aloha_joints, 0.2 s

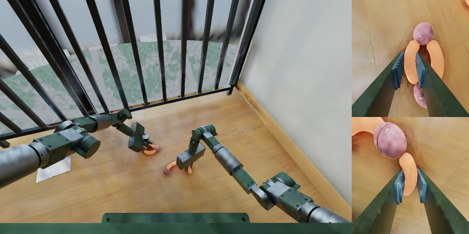R joints 132 -100 -120 -37 20 82 -11, 517 -69 23, -11 8 -99, 59 -80 -12, 20. L joints -140 -101 121 5 -67 46 106, 658 159 21, 3 -52 -85, -100 -5 0, 20. Torso joints 189. Base. Camera 143 2 922, 63 0 -77, 0 -100 0
[-2.438, -1.770, 2.108, 0.081, -1.169, 0.810, 1.846, 0.23, 2.299, -1.746, -2.102, -0.650, 0.348, 1.434, -0.190, 0.23, 0.189, 0.000, 0.000, 0.000]

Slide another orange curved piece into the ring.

[-2.474, -1.775, 2.072, 0.174, -1.192, 0.791, 1.918, 0.05, 2.281, -1.743, -2.083, -0.672, 0.332, 1.428, -0.093, 0.05, 0.189, 0.000, 0.000, 0.000]
